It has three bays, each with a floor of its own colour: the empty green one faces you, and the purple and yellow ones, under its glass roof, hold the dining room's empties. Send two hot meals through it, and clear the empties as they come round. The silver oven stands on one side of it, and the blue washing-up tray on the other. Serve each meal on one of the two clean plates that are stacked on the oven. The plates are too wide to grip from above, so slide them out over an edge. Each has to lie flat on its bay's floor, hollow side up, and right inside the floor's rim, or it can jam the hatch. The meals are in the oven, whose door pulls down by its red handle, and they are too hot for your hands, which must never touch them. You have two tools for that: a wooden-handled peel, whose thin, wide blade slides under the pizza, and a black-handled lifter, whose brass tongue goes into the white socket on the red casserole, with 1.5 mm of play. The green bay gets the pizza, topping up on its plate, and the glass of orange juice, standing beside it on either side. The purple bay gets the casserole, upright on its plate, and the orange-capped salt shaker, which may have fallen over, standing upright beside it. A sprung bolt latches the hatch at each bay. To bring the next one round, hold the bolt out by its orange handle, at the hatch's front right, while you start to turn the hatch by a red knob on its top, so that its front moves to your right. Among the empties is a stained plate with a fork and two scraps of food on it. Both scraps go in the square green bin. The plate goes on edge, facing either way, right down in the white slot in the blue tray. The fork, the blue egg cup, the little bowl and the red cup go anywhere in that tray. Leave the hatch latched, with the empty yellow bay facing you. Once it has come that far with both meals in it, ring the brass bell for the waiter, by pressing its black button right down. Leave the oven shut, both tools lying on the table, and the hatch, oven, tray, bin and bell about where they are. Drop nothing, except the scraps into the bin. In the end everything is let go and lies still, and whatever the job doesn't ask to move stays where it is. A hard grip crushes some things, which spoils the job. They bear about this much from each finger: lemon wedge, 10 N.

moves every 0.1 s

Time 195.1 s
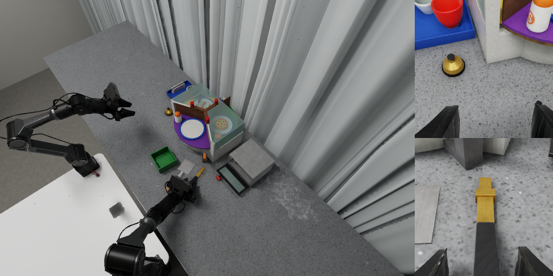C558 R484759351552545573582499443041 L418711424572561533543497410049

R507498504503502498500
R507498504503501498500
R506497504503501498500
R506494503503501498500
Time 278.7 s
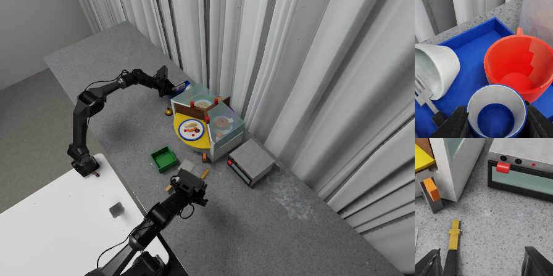C558 R495712331546558567582500443049 L460742479581559504508495400033

hold
hold
hold
hold
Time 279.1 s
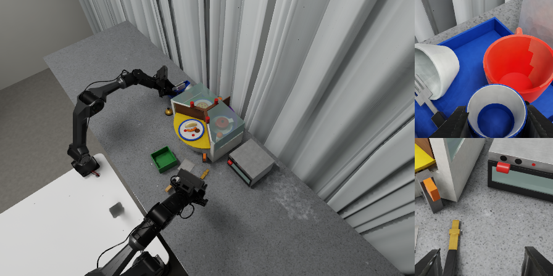C558 R495712331546558567582500443049 L460742479581558504508496400033

hold
hold
hold
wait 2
L505508502502497500500
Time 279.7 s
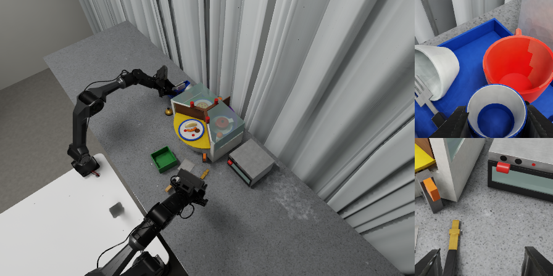C558 R495712331546558567582500443049 L459742479581558504508496400033

L510515504504495500500
L509514505503495500500
L509516501502497500500
L507519500
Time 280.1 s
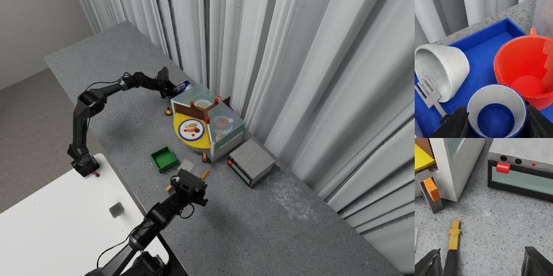C558 R495712331546558567582500443049 L461744480581557511513500401033

L506523499
L505521499
L504519498
L503517498
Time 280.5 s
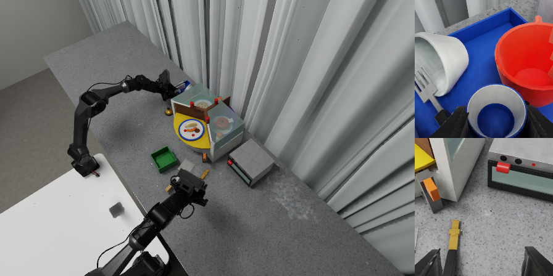C558 R495712331546558567582500443049 L462748481581557512514501401033

L503516497
L503515497
L503514498
L503514500499500501500
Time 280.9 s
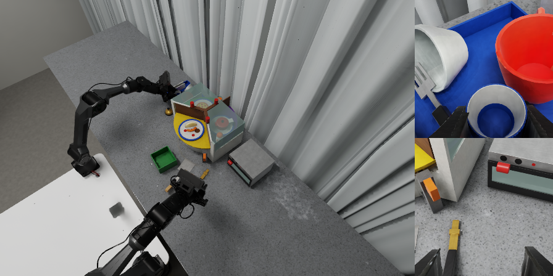C558 R495712331546558567582500443049 L462751481581557513515501401033

L502512499
L502510498
L502508497
L502508496
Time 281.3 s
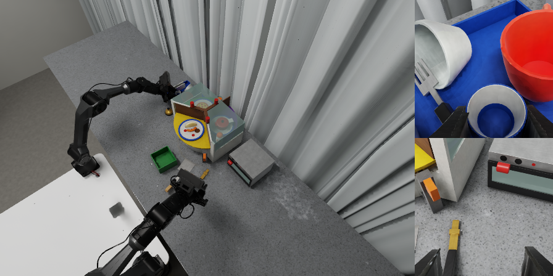C558 R495712331546558567582500443049 L462752481581557514516501401033

L502508496
L502508496
L502506497
L502504498
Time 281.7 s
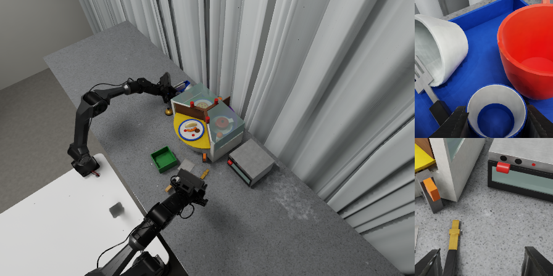C558 R495712331546558567582500443049 L462753481581557513515500401033

L501502498
hold
hold
hold
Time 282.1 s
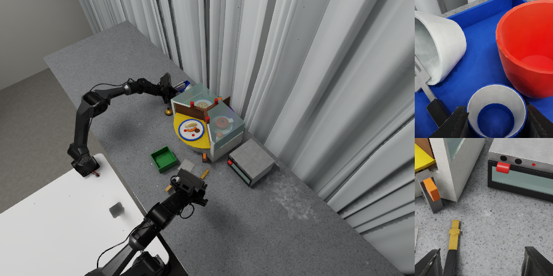C558 R495712331546558567582500443049 L463754481581558512515500401033

L500499500500501500514
L500499500500501500509
hold
hold
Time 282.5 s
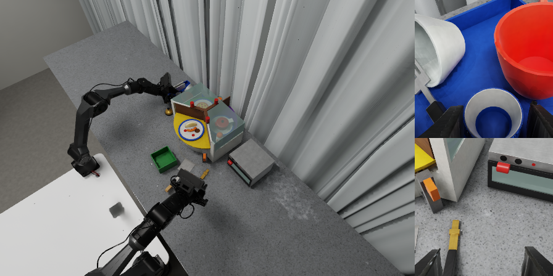C558 R495712331546558567582500443049 L463753481581558512514500401043

hold
hold
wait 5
L499493502
L497486503501499500500
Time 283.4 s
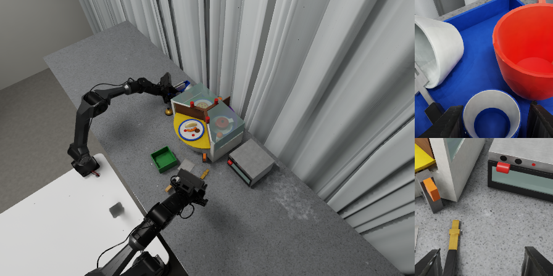C558 R495712331546558567582500443049 L463753480581558511514500401043

L493475501500498500500
L488465500
L479459489499494503500
L472458479498490505500
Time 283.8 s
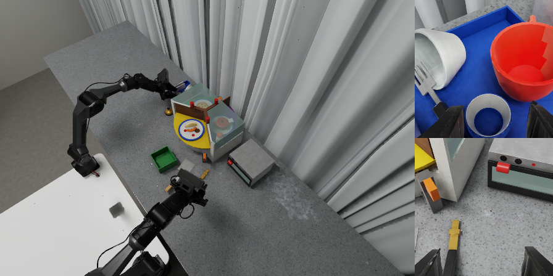C558 R495712331546558567582500443049 L459744479579560512517498401043

L471467471498488506488
L474476467498489506488
L481485471499491505494
L485487472500491504500
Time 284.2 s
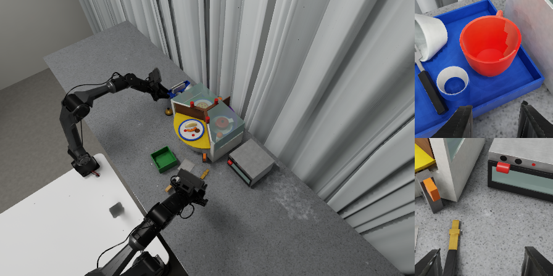C558 R495712331546558567582500443049 L450735467573567516526495403032

L487488471501492504500
L489489473502492503500
L495489471503494502500
L500490470504495501500
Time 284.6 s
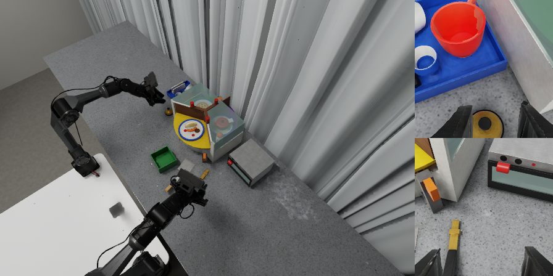C558 R495712331546558567582500443049 L447731454569570518530495405032

L503491471504496500500
L509492471505498499500
L515492472506499498500
L519492472506500497500
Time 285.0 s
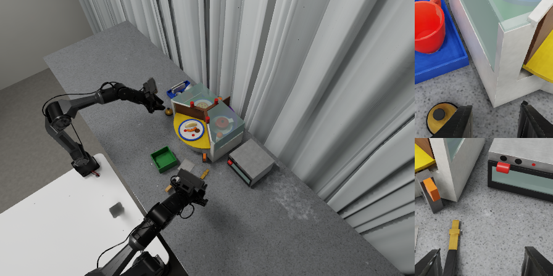C558 R495712331546558567582500443049 L449728441567571518530496405032

L525493474506501497500
L530493476506501496500
L534492477507502495500
L540492480507502494500
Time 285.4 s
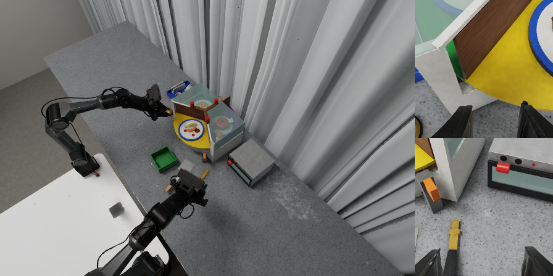C558 R495712331546558567582500443049 L456725429569571517528497404031

L543494484506502494500
L542496487506502494500
L535496493506501494500
L530497494505501495500
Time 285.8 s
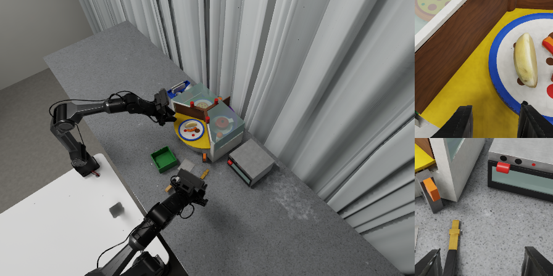C558 R495712331546558567582500443049 L465724422570570516526496403031

L527497494505501495500
L525498494505501496500
L522499495504501496500
L519499498504501497500
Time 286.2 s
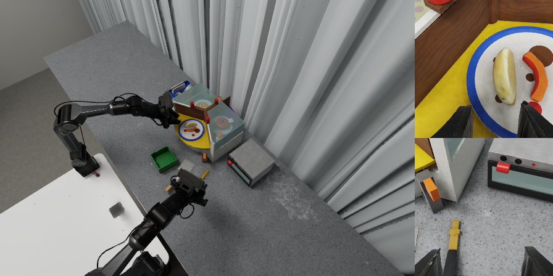C558 R495712331546558567582500443049 L470724418571569515526494404031

L517499499505501497500
L516498499505501497500
L517499499505501496500
L517498499505501496500
